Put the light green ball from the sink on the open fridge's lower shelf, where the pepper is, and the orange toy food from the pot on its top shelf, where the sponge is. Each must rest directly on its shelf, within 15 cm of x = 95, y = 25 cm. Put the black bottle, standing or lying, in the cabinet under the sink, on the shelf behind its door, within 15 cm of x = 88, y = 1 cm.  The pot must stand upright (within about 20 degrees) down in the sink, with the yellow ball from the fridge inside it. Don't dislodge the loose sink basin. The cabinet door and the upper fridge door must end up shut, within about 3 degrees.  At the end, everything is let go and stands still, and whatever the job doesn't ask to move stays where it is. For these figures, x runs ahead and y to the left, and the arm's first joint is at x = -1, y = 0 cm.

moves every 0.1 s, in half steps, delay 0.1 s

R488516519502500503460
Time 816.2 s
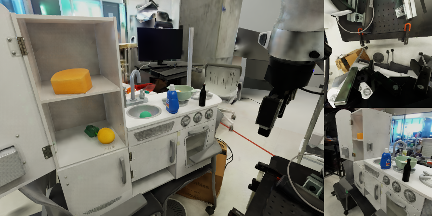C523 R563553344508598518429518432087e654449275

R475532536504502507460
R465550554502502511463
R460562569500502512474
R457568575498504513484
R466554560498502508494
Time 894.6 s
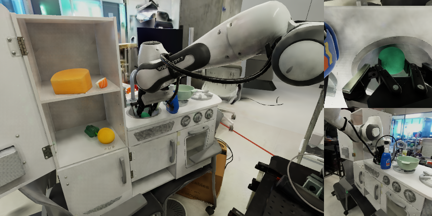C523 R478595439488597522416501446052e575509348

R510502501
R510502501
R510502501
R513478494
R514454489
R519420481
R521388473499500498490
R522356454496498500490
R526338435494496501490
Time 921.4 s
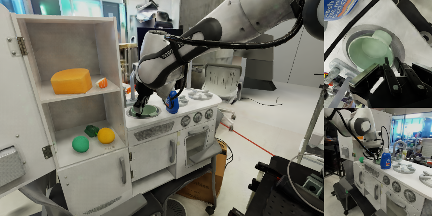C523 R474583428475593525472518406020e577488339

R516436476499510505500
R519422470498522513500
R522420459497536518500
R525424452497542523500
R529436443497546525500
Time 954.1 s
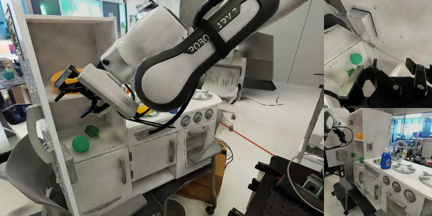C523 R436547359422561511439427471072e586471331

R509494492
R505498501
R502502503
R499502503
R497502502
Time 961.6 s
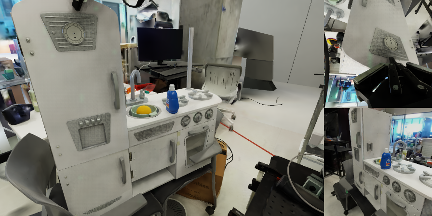C523 R443486383439572534450499413000e593463326

R488494512505506504500
R488494512505506504500
R489494509505504504500
R490496503
R493498504
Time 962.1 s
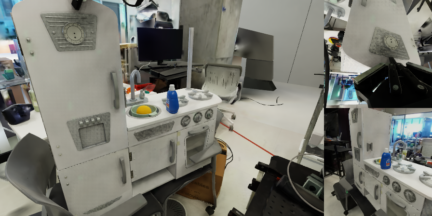C523 R442485383439570537448500414000e593463326

R496498505
R499500505
R500500507
R514490492501500502540
R526480477501500502540
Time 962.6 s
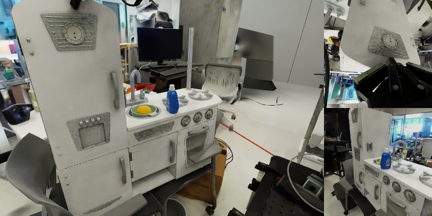C523 R441485383438570537448500414003e593463325

R544472457500500500540
R565468442502502499540
R577478426501502497537
R578492416499502494528
R574508418498502492518
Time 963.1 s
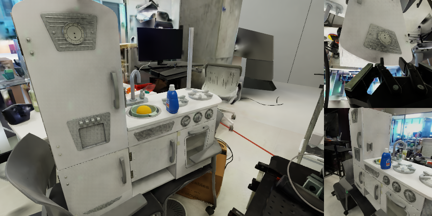C523 R444478375436567538448500414051e597459322

R568516426496500493508
R560520441496500493500
R554520451497500495500
R550520458497500495500
R546520460495500496500
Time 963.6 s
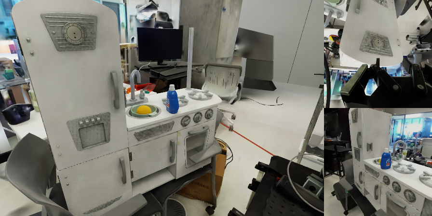C523 R449478367437567539448501414059e603454316

R545520461494500494500
R543518463494500494500
R541516464495500496500
R540516466497500495500
R539518472497502495500
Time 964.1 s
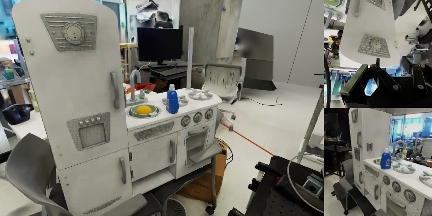C523 R451478364437567538448500414059e606452314

R537518476497502495500
R534518479497500495500
R533518480497500495500
R532518483497500495500
R530518484497500495500
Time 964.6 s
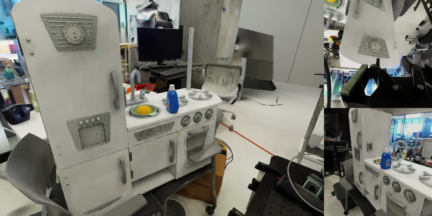C523 R452478362437567539448500415059e607451313

R528518485497500495500
R522518487
R514518492
R507514496
R500508500
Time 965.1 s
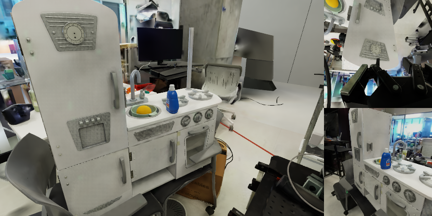C523 R456480360438569538447500415059e610450311

R497502502
R495498503
R494498501
R494498501
R494498501
R494498501
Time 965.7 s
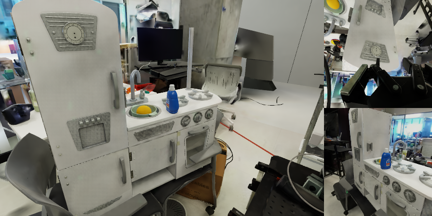C523 R456480360439569538448500415059e610450310

R494498501
R494498501
R494498501
R494498501
R494498501
R494500501
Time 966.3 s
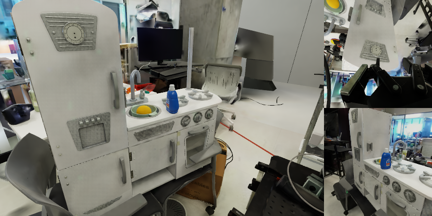C523 R456480360438569538448500415059e610450311

R496502500
hold
hold
hold
hold
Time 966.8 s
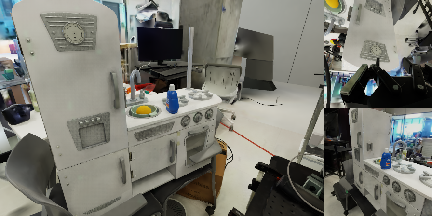C523 R455480361438569538448500415059e610450311

hold
hold
hold
hold
hold
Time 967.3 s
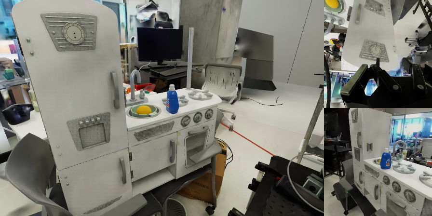C523 R455480361438569537448500415059e610450311

hold
hold
hold
hold
hold
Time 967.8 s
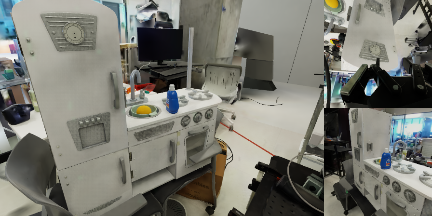C523 R455480360438569537448500414059e610450311

done
